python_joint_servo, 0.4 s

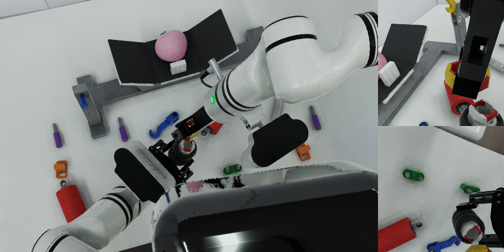R joints 66 88 -139 -105 -117 -69 71, 302 -2 170, 18 30 -94, -36 90 23, 36. L joints 6 -107 137 100 155 25 -152, 289 24 76, 51 -58 -63, -84 -51 -21, 43. Camera 16 71 922, 36 -9 -93, -24 -97 0
right.servo_j([1.147, 1.544, -2.427, -1.827, -2.043, -1.203, 1.232])
right.gripper.move(0.036)
left.servo_j([0.104, -1.859, 2.396, 1.752, 2.703, 0.443, -2.661])
left.gripper.move(0.043)

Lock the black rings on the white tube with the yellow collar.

right.servo_j([1.118, 1.570, -2.466, -1.857, -2.106, -1.195, 1.272])
right.gripper.move(0.000)
left.gripper.move(0.000)
